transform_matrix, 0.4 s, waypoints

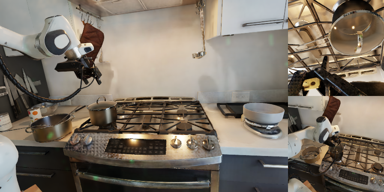R 475 163 300, 45 10 -89, -22 98 0, 88. Camera 4 -569 429, 75 61 -26, 62 -78 -8
matrix: -0.868 -0.219 0.445 0.475 -0.195 0.976 0.099 0.163 -0.456 -0.001 -0.890 0.300; gripper: 0.088

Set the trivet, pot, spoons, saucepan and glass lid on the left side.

done
